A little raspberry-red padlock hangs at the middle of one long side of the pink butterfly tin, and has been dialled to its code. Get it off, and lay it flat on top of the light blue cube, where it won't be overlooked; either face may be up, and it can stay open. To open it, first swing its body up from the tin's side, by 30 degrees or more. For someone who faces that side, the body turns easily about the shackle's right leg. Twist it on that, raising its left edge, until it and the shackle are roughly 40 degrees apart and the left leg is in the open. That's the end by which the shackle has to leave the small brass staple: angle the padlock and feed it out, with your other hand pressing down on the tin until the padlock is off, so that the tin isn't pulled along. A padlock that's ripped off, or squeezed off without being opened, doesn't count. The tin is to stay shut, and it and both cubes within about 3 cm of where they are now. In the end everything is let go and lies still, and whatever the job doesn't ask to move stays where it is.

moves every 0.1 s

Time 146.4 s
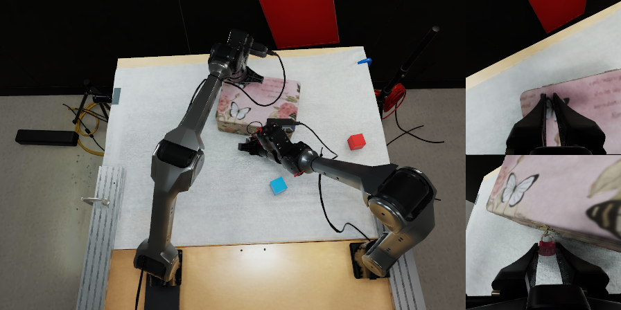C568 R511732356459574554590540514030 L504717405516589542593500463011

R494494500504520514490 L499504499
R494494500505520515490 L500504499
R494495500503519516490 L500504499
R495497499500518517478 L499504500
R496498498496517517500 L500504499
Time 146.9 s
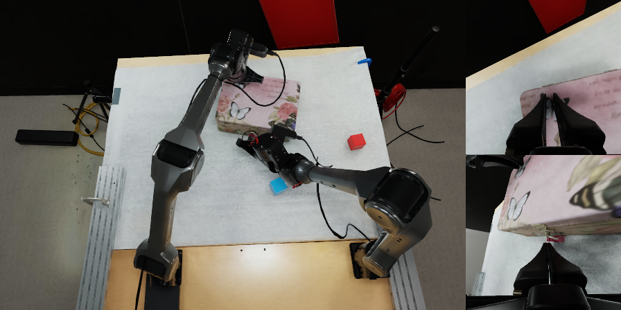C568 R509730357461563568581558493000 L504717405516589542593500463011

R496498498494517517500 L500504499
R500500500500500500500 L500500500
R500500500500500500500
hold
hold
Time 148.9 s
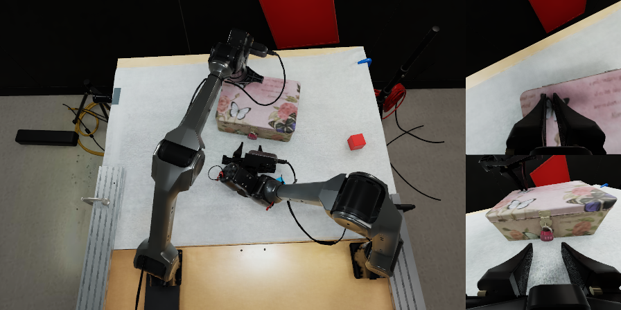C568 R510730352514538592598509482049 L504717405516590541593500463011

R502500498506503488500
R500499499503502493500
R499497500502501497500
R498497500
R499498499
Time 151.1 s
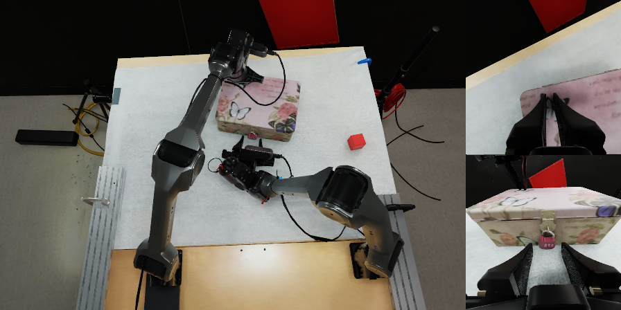C568 R511734359519532593598500480049 L504717405516590541593500463011

R501502510
R500502508
R500501506
R499501504
R500500504
R500500504
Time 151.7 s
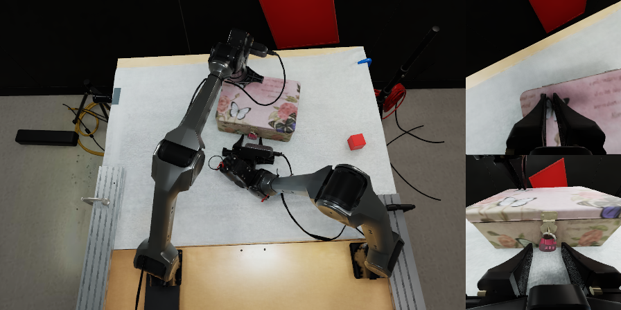C568 R511734360519532593598501480049 L504717405516590541593500464011

R500501503
R500500502
hold
hold
hold
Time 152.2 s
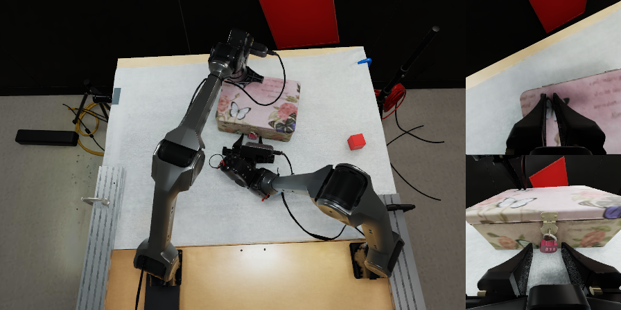C568 R511734361518533593598502481049 L504717405516590541593500464011

hold
R502501502501500499500
R504502503501500498500
R503502503
R503503501
R503503499
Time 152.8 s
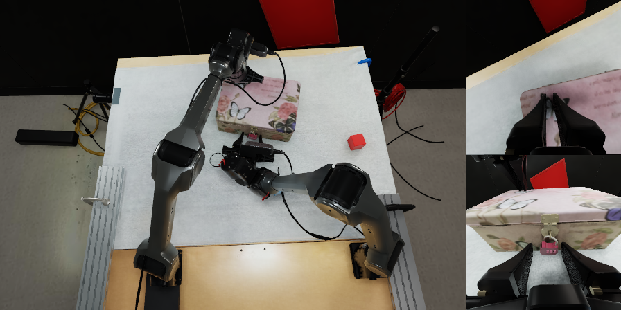C568 R511734362518531593598502481049 L504717405516590541593500464011

R503503499
R503503499
R503502499
R503502500
R503502499
R502502500
hold
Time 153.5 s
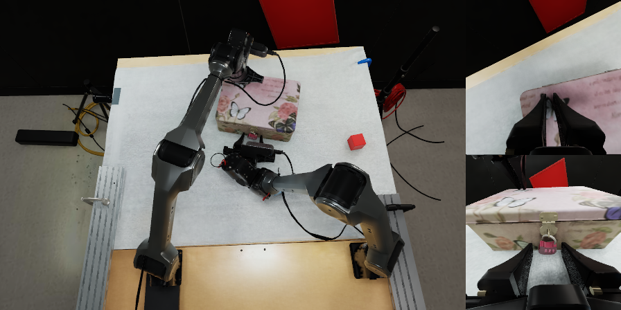C568 R512735362518532593598501481049 L504717405516590541593500464011

hold
hold
hold
R500499500500500500460
R500499500500500500460
R500500500500500500466
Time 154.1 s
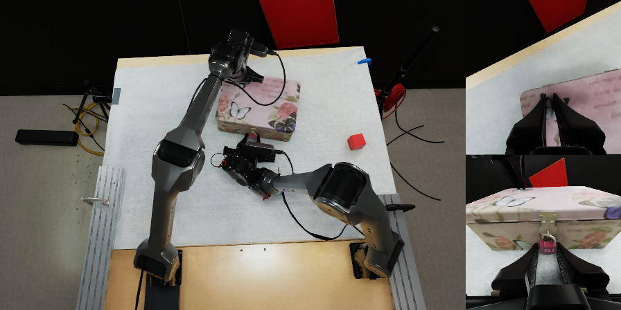C568 R512735362518532593598501481030 L504717405516590541593500464011

R499499500500500500471
R499499500500500500471
R499499500500500500471
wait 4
R499499499496498500490
R499499498493496500490
R498500497488493501490
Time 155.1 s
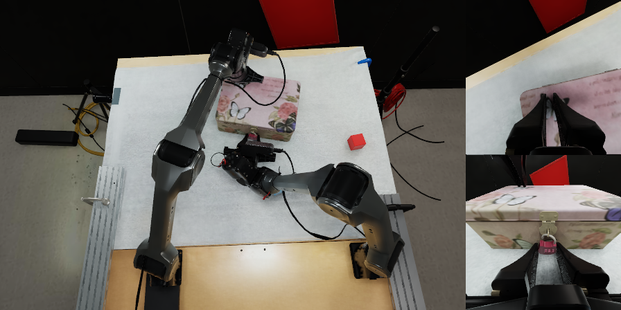C568 R512735362517536592598498483030 L504717405516590541593500464011

R498500496485491503490
R498500495483491504490
R498499494482490504490
R498499493482490504490
R498498493482490505490
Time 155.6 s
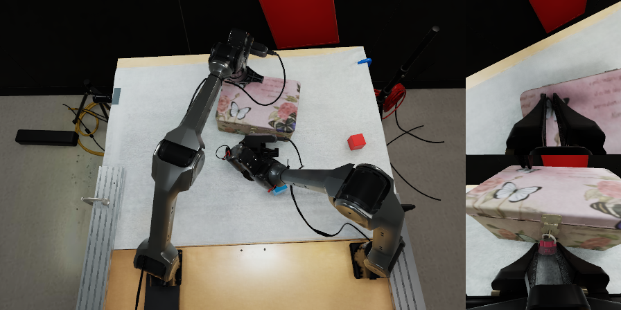C568 R512735360505557582600498496030 L504717405516590541593500464011

R498498494482491505490
R498498494482491506490
R498497494483491506490
R498497494483491507490
R498496494483491507490
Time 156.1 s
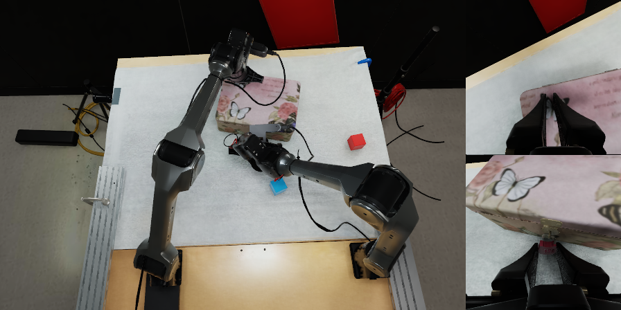C568 R511734358491575566600506506030 L504717405516590541593500464011

R498496493483491507490
R498495493483490507490
R498495493483490508490
R498494493483491508490
R498494493484491509490
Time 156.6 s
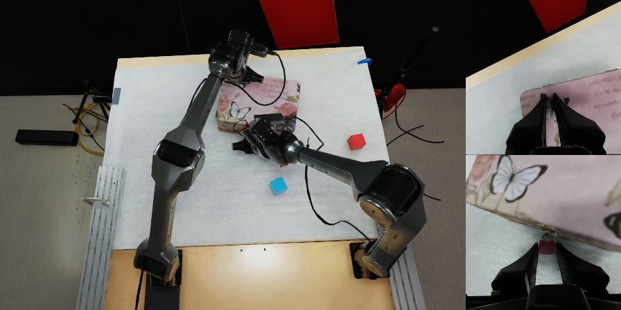C568 R511733357478586545597518514030 L504717405516590541593500464011

R498494493485492508490
R497493494487493508490
R497493496492495505490
R497494497496497504490
R496495498499498502490
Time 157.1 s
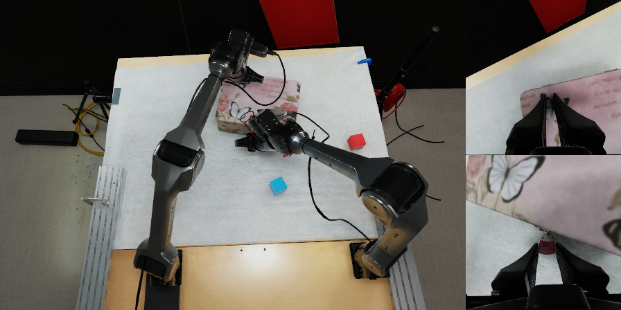C568 R512732355470590532595526517030 L504717405516590541593500464011

R497496499
R497495499
R497495499
R497496499
R497496499
R498497500
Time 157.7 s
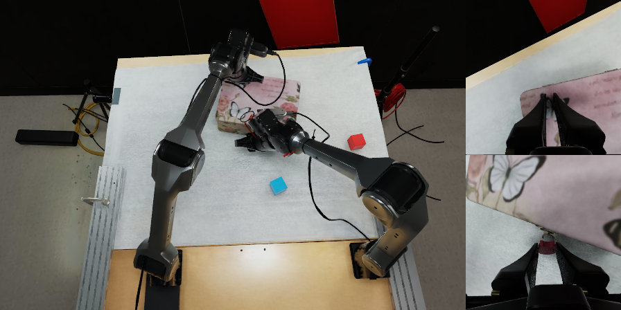C568 R511732355470590531595526517030 L504717405516590541593500464011

R498497500
R499498500
R499498501
hold
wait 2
R499499500501499504490
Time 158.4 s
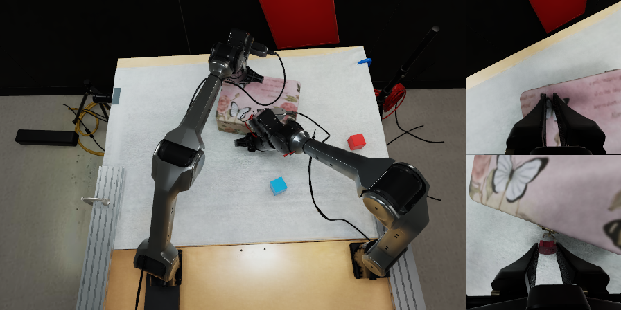C568 R511731355469590531595527518030 L504717405516590541593500464011

R499499499502499507490
R498500500505504509490
R497501501507511510490
R497501502508516510490
R497501503509518510490
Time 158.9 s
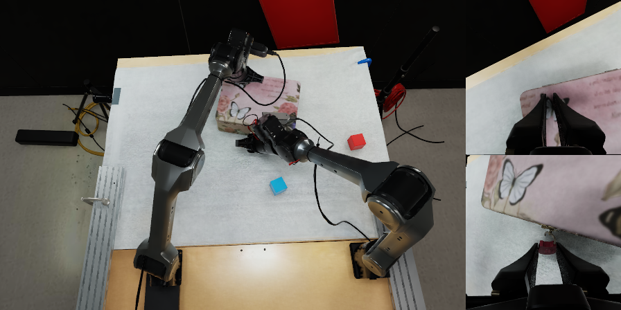C568 R510731355461583540592537511030 L504717405516590541593500464011

R498501504509518510490
R498501504509518510490
R499500503507519511490
R499499503504519512490
R499499502500518513490
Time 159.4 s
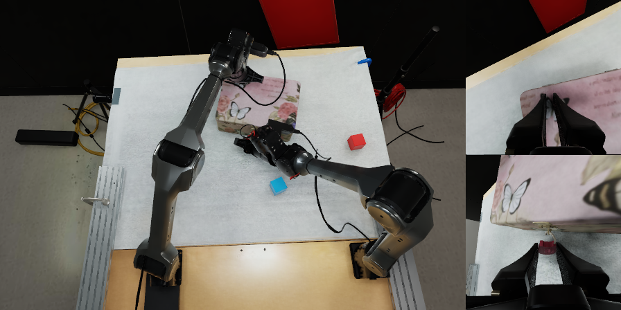C568 R509731356461573556586550494030 L504717405516590541593500464011

R499499502498518513490
R500499502496518513490
R500500501495518512490
R500500501496518512490
R500500502497518513490
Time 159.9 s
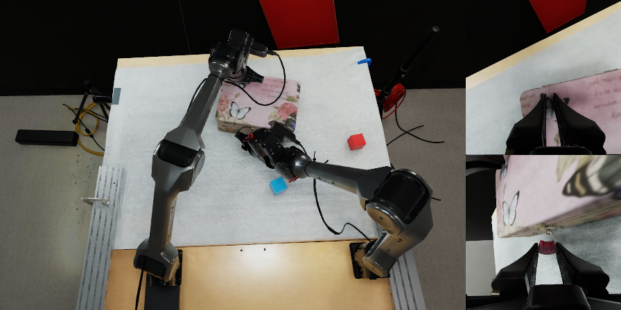C568 R508729357462570561572563472030 L504717405516590541593500464011

R500499503499517514490
R500500503501516515490
R501502502502515515490
R501503501502515516490
R503504500501514513490
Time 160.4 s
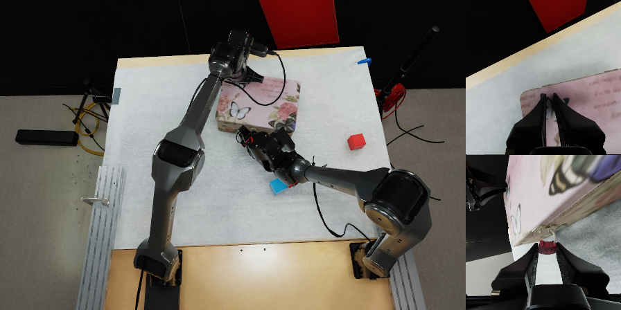C568 R506726358461561569550577461030 L504717405516590541593500464011

R505504500500512510490
R508505499500508506490
R511505499500505502490
R511504496
R510501495
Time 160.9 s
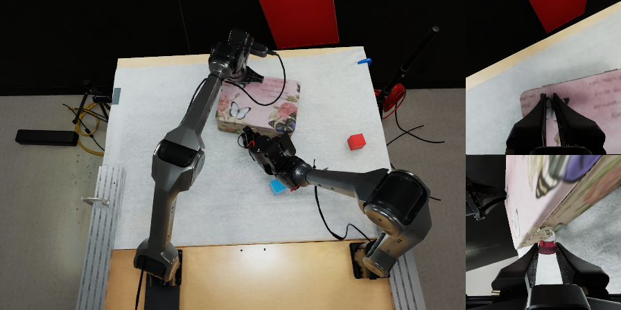C568 R508726357461558571542580458030 L504717405516590541593500464011

R507499494
R506499493
R505500492
R504500490
R503501490
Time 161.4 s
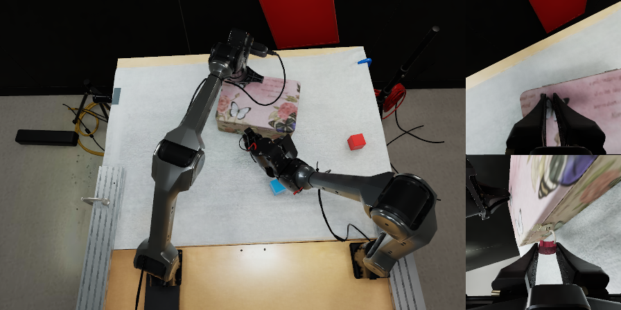C568 R508724355461557572541581458030 L504717405516590541593500464011

R504502491
R504504494
R505504496
R505505497
R505505498
R505505498
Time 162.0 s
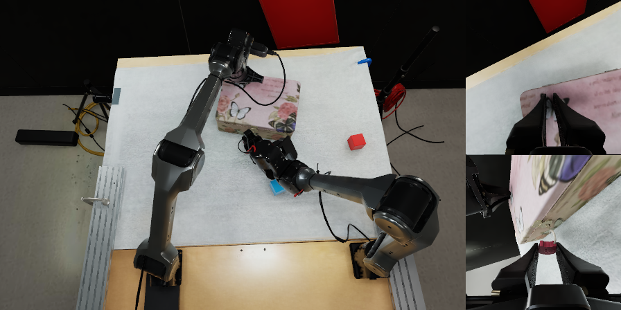C568 R508724354461557572541581458030 L504717405516590541593500464011

R505505498
R504504498
R503502499
R501501499
hold
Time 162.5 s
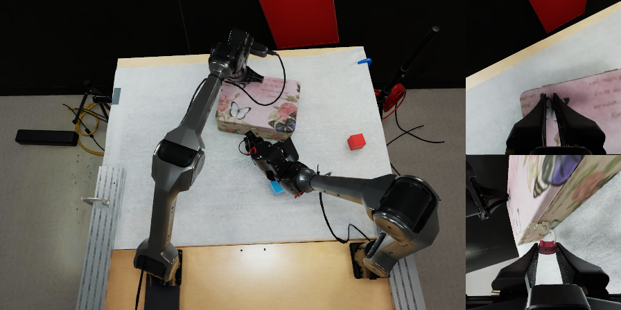C568 R509725353463558573541580457030 L504717405516590541593500464011

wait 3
R500498497497499501490 L498493497
R500496495494499501490 L497486493
R502492487487499501490 L488478477
R503489481481498502490 L481470462
R507487476476497503490 L474464450506499498500
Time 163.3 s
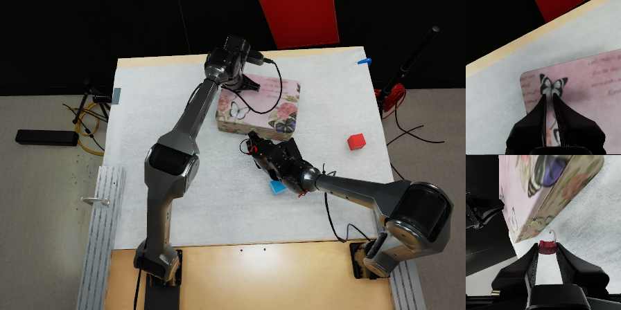C568 R511722348463568563542573446030 L499717394514592536593500463011

R510488473473497503490 L472458448513498495500
R515491472471497503490 L470454448519497493500
R518492471470498503490 L469454449523496493500
R519494471470498503490 L468457449524495493500
R520495471470498503490 L467461448523495493500
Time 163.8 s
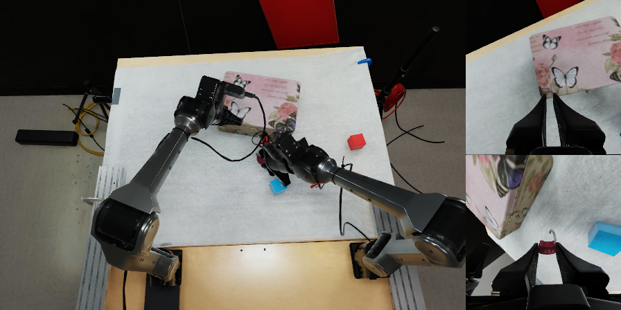C568 R518719336461586531542547423030 L487708366517585550594502465011

R520497471470498503490 L468463447523495492500
R521498471469498504490 L468464446522495492500
R521500472470498504490 L468465448522495492500
R520501473472498504490 L469467449521495493500
R516504477475497503490 L472469456519495494500
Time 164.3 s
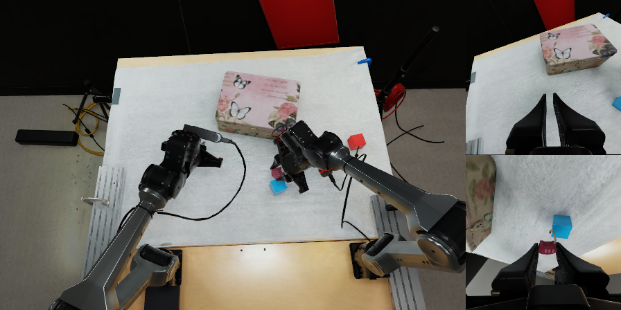C568 R528720325459591495542514411030 L474702340520570568595503469011

R513506482478498503490 L475472462517495494500
R508510489485498502490 L481475474514496495500
R505512493491499502490 L486479482511496496500
R501509497495499502490 L492482492508497497500
R500507497497500502490 L495483499506497497500
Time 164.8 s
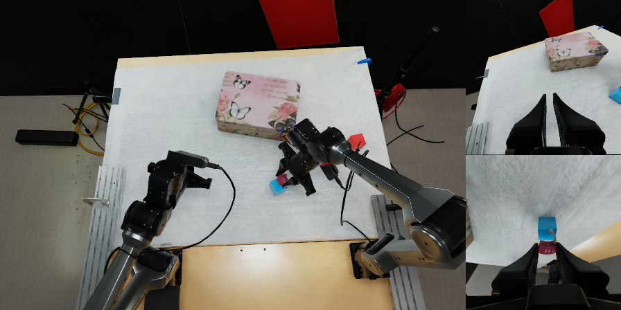C568 R531722321458589482544502410030 L468699329520562576596504472011

R500505499497500501490 L497483502506498497500
R499504499 L498483503506498497500
R499503500 L498483503506498497500
R499503500 L498483503505498497500
R499502500 L499485503505498498500
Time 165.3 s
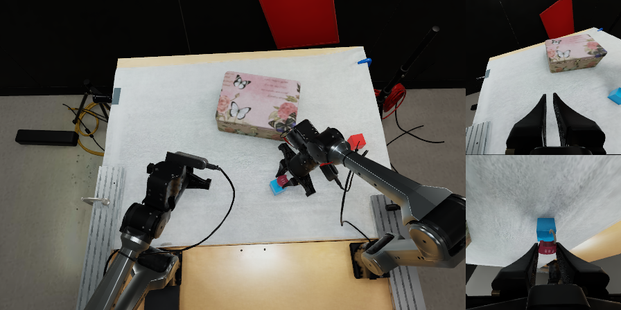C568 R531723321458589480543500410030 L468698329520561577596503472011

L500487503504499498500
L499491503
L500494502
L501497501
hold
